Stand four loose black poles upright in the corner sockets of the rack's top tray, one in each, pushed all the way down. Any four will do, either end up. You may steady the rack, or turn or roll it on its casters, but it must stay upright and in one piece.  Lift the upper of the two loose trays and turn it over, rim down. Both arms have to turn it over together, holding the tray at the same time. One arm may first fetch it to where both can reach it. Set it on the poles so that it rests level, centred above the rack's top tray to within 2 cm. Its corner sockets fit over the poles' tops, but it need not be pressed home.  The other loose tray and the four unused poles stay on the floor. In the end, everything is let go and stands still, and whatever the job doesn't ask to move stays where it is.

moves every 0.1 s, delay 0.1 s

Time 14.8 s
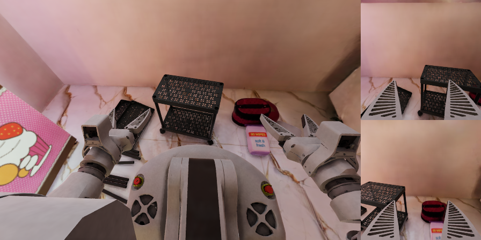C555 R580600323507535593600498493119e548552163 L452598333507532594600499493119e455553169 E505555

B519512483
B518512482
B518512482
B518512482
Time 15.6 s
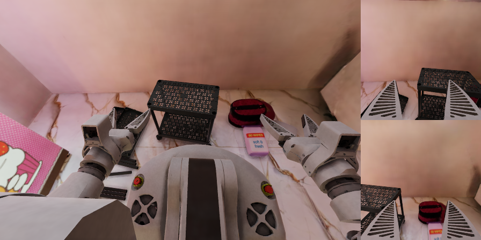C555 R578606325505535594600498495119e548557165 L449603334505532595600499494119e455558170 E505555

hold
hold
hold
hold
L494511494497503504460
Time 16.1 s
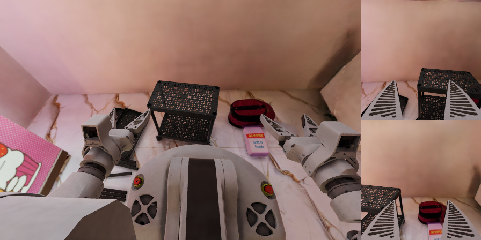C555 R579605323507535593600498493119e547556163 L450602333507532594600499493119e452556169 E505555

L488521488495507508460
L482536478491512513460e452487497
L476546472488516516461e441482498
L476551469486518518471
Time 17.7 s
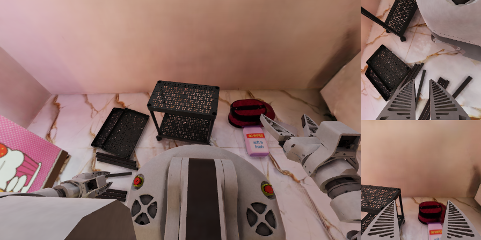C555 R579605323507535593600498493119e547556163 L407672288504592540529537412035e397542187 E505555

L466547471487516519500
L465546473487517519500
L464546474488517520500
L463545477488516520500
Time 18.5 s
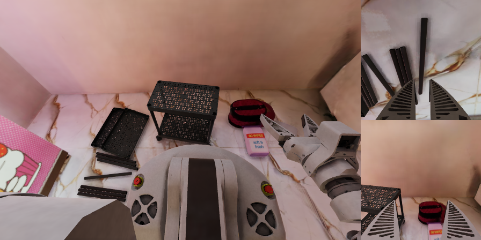C555 R579605323507535593600498493119e547556163 L384713262467594511473502404035e390561213 E505555

L487533508500502503500
L493526508
L495520507
L497510506
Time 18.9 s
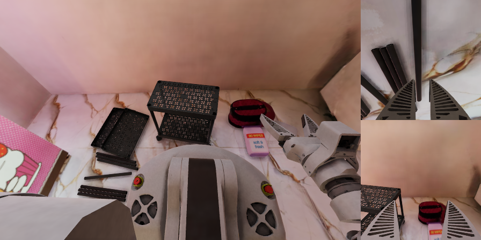C555 R579605323507535593600498493119e547556163 L379725262463592511470499405035e394571218 E505555

L499503504
hold
hold
hold
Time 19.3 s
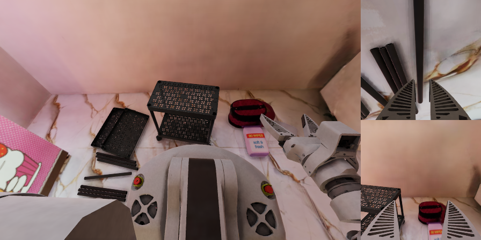C555 R579605323507535593600498493119e547556163 L379727263463592511470500405035e395573219 E505555

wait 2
L497507503
L494514506501499501500
L494515506
L495514505
L495511504
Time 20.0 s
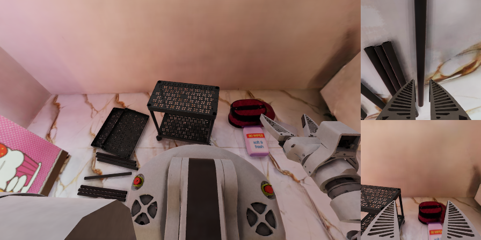C555 R579605323507535593600498493119e547556163 L377732265462592512471500404035e397576221 E505555

L496509503
L498507502
L498505501
L499503501500500499465
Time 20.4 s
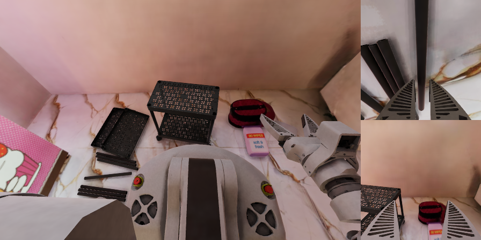C555 R579605323507535593600498493119e547556163 L375735266462592512470500404035e398579223 E505555

L500501500500500499465
L500500500500500500483
L500500500500499500483
L499500499500499500483
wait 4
L500485500
L500470500
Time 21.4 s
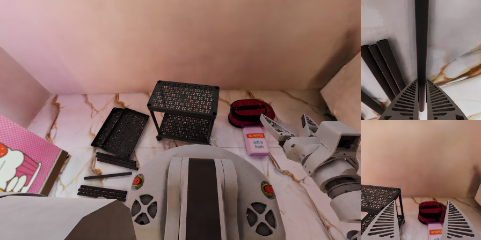C555 R579605323507535593600498493119e547556163 L376735266463592512471501404018e397577223 E505555

L496450507501497496490
L494437512501494491490
L499434518501495489490
L506438518501495488490
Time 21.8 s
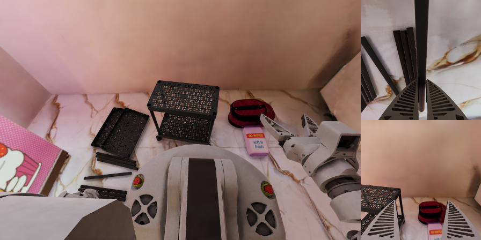C555 R579605323507535593600498493119e547556163 L373713274469594513479507402018e388562219 E505555

L513443523501494488490
L518447526501494489490
L522449535502495489490
L524451538502494489490
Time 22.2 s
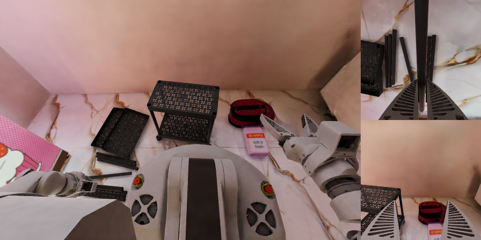C555 R579605323507535593600498493119e547556163 L377688288484598515492514401018e382545216 E505555

L525452542502494489490
L525452546502494490490
L525451550503494490490
L524450552504494491490
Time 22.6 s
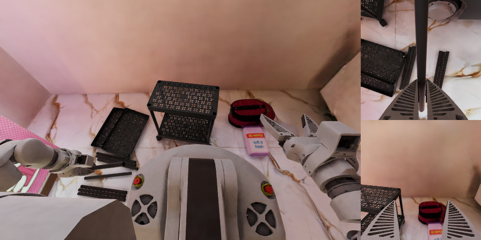C555 R579605323507535593600498493119e547556163 L386668305498599516504517401018e381541217 E505555

L523450552504494491490e493489525
L523449553504493491490e492483530
L521451550503494491490
L521451550503494491490
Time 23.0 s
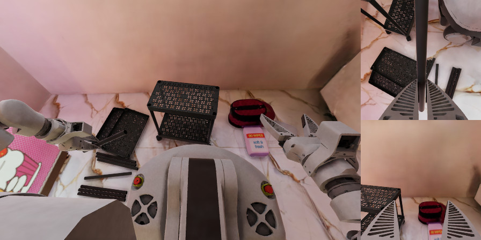C555 R579605323507535593600498493119e547556163 L396648325510597522517520403018e379538226 E505555

L520448553503493491490e497482534
L520447553503493491490e498477536
L522451551503493492490
L525450552504493492490
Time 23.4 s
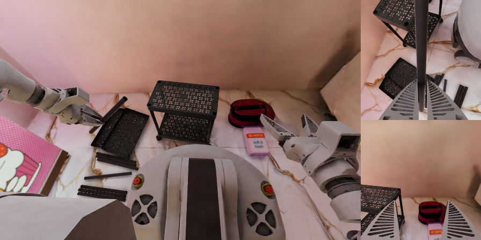C555 R579605323507535593600498493119e547556163 L405628345522594527530519407018e378532239 E505555

L531453552504493491490
L536455551504493491490
L541459548504493492490
L546464546504493492490
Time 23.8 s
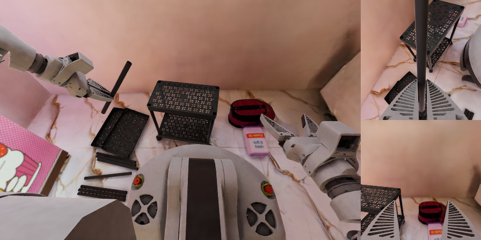C555 R579605323507535593600498493119e547556163 L420612363533589533543517411018e380524252 E505555

L552462546506493492490
L567455553508492490490e503515538
L581456554508492490490e505537547
L598458554509492488490e512553558
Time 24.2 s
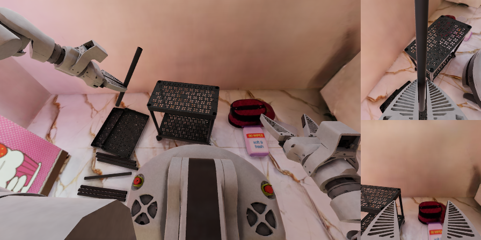C555 R578605323507535593600498493119e547556163 L433609373537586537552514416018e382526263 E505555

L614463550508494488490e521560566
L619468543508496489490e532559569
L607474533508497491490e539552559
L589489520505497492490
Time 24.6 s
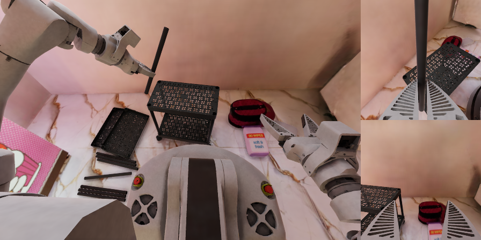C555 R579605323507535593600498493119e547556163 L467603389543577547562513423018e389545282 E505555

L579500514502497492490
L573501515502496493490
L572501516503495493490
L573502515503496493490
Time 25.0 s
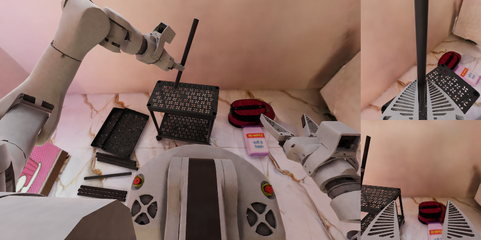C555 R579605323507535593600498493119e547556163 L499603396547571553568509427018e404557297 E505555

L576505512501497493490
L577504513502496493490e550517520
L570502512502497493490e542508516
L558499513502497493490
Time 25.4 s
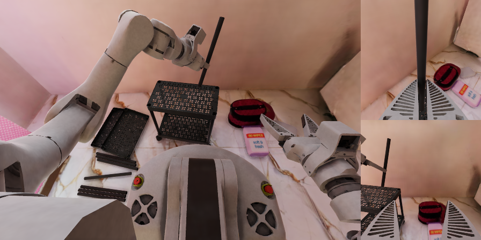C555 R579605323507535593600498493119e547556163 L528607401550566557573505431018e423566305 E505555

L544504511502497495490
L537510507501498497490
L520514505e509498504
L508515502e498497502
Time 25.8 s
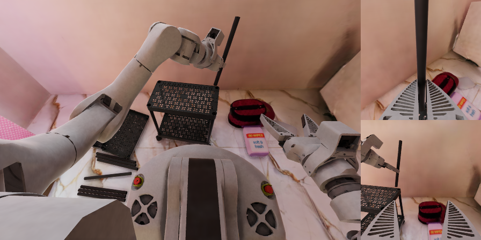C555 R579605323507535593600498493119e547556163 L545610404551562559575502434017e434569308 E505555

L498507505
L497502503
hold
hold
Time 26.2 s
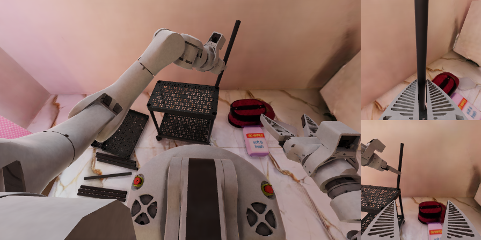C555 R579605323507535593600498493119e547556163 L546613405551562560575502434017e434568309 E505555

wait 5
L501504499
L500508498
L499509499
L499508500
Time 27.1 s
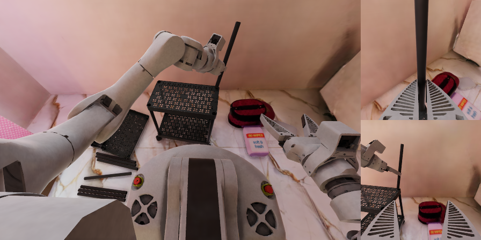C555 R579605323507535593600498493119e547556163 L546615405551561560575502434017e434568308 E505555

L499507501
L498508501
L499507501
L499506502e498496502
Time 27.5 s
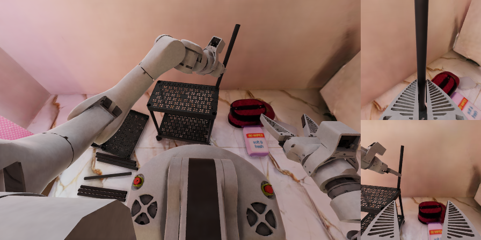C555 R579605323507535593600498493119e547556163 L546617405552561560575502434017e434569308 E505555

L500505502e498495503
L498505503
L497502503501499499490
L497502501502500498490
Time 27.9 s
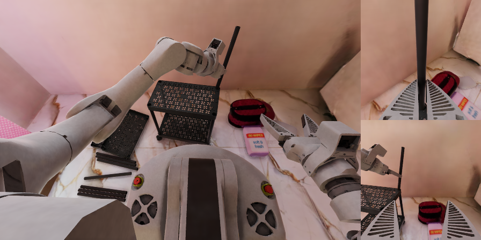C555 R579605323507535593600498493119e547556163 L546618405552561560575501434017e433568308 E505555

L496503497504500497490
L494503495505500496490
L494504493505500495490
L493504494505499495490
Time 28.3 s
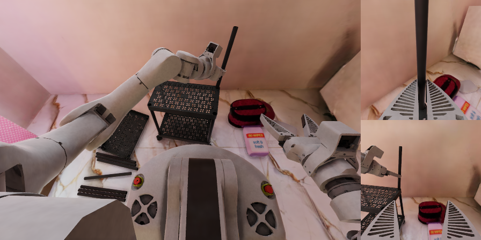C555 R579605323507535593600498493119e547556163 L545618404555554564575502434017e429571304 E505555

L493505493505500495490
L494506493506500495490
L493507494505500496490
L494507493504500496490
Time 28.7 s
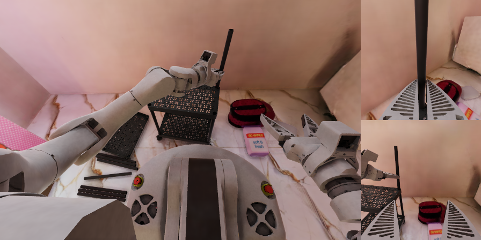C555 R578605323507535593600498493119e547556163 L543619402558544568575502434017e423575298 E505555

L496506496503500497490
L497507497
L498505499
L498505500
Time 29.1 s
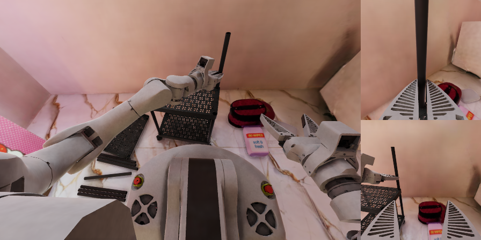C555 R578605323507535593600498493119e547556163 L542620401560539569575501434017e420577294 E505555

L498504500
L498504500
L498504499
L498504499
L498505500
L498505500
L498504500
L499504500
L499504500
L498504500
L498505499
L498502499
L498500500
L498501500500499501520
L498501501500499500520
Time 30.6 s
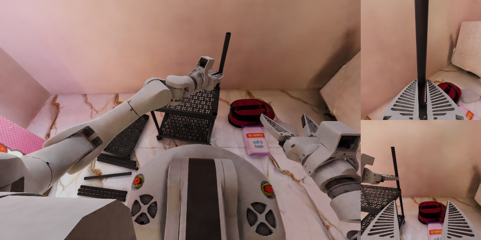C555 R578605323507535593600498493119e547556163 L542620400560540569575501434018e420577294 E505555

L499501500500500500517
hold
hold
hold
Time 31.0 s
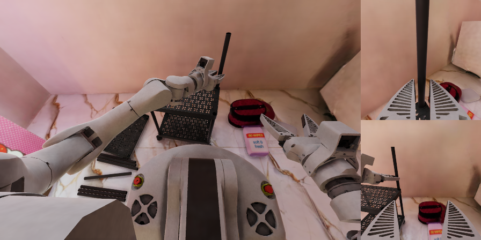C555 R578605323507535593600498493119e547556163 L542620400560540569575501434035e419577293 E505555

hold
L489501490
L480501479
L460503469499500502500
L445504464498501504500
L433508469497503508500
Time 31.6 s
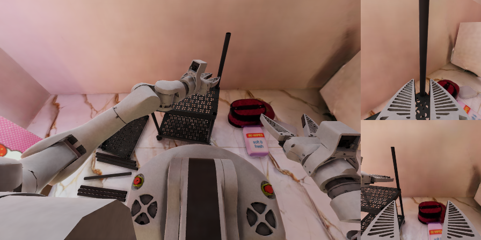C555 R578605323507535593600498493119e547556163 L531618392560540569575502434035e409575286 E505555

L429510475496504510500e452465468
L426508481496504510500e458459468
L429513476494504510500
L428512477495504510500
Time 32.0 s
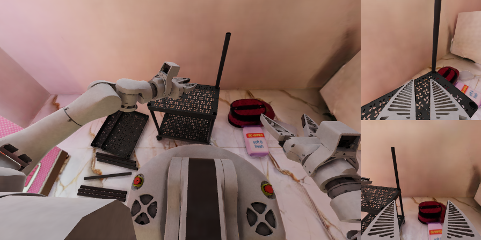C555 R578605323507535593600498493119e547556163 L503618383559549564571507430035e391560273 E505555

L429509479496504510500
L428510478495504510500e484439472
L426512478495504510500e491452469
L428528467492505511500
